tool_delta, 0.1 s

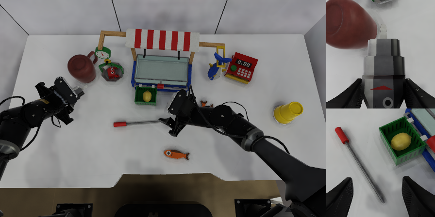R 14 661 202, -67 69 29, 45 7 89, 56. L -322 655 249, 4 84 55, 56 43 -71, 46. Camera 757, 0 95 31, 100 0 0

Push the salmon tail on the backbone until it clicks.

R487511498486500512500 L525524506485506504489
